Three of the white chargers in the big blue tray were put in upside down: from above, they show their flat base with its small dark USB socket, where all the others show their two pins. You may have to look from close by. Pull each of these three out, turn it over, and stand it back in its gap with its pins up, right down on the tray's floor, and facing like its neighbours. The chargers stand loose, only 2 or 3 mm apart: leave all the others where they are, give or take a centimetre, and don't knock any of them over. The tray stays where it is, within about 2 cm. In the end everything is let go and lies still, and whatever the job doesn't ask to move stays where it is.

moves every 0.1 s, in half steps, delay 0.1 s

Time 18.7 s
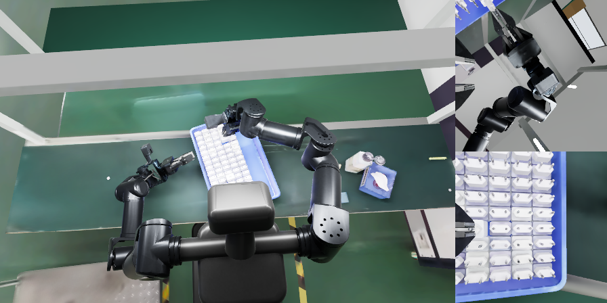C572 R495781355474596491467500594004e574713310 L461759322591477536504421439024e412750224

R500514498
R500514498
R500514500
R498512500
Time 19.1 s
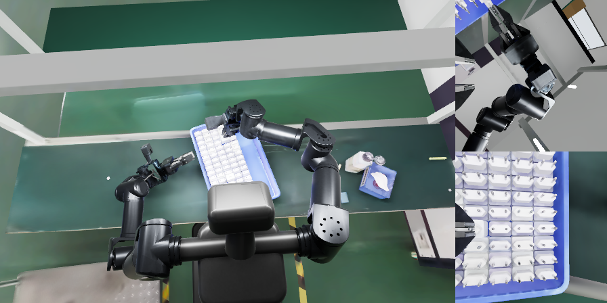C572 R495783355474596491467500594004e574714310 L461759322591477536504421439024e412750224

R498512498
R498514498
R500514498
R500514500
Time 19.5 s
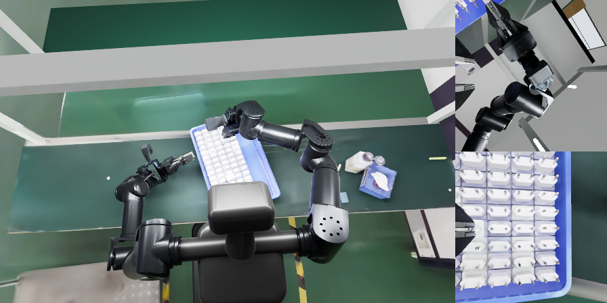C572 R495785354474596491467500594004e573715309 L461759322591477536504421439024e412750224

R500514500
R498514498
R498514498
R498514498
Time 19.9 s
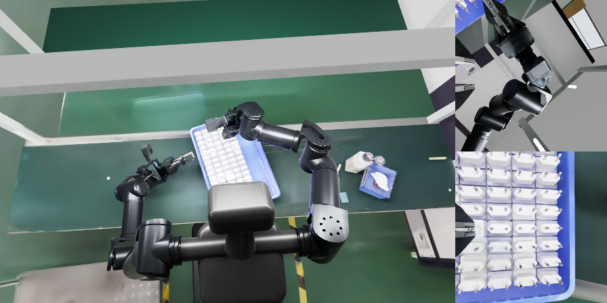C572 R495788355474596491467500594004e573716309 L461759322591477536504421439024e412750224

R500514500
R500514498
R500514498
R500514498
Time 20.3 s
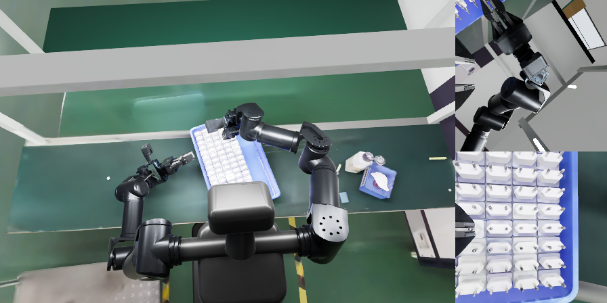C572 R495791355474596491467500594004e572717308 L461759322591477536504421439024e412750224

R500514500
R498514500
R498512498
R498512498
